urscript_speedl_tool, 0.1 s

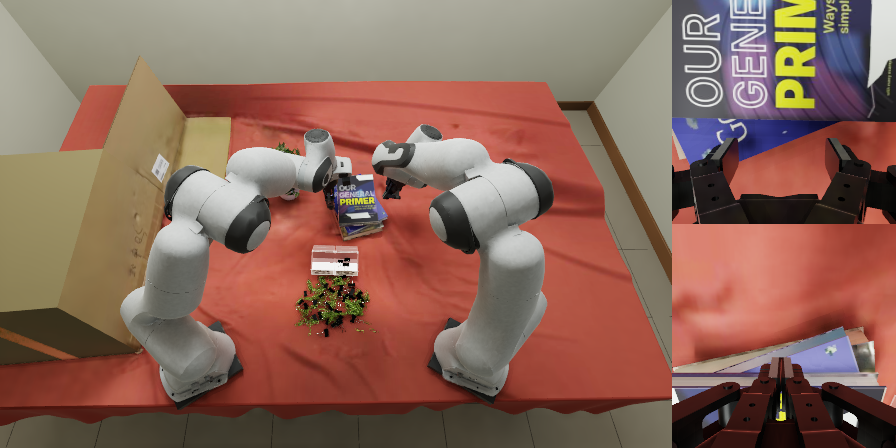R 189 1077 717, -26 97 -1, 5 0 -100, 1. L -11 1098 712, 12 99 -1, 7 -2 -100, 60. Camera 1181, 1 88 48, 100 -1 0

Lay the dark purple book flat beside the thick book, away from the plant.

speedl(in_tool([-0.001, 0.001, 0.028, 0.00, 0.00, 0.00]), a=5) # right
rq_move(254) # right
speedl(in_tool([0.006, -0.004, 0.011, 0.00, 0.00, 0.00]), a=5) # left
rq_move(75) # left
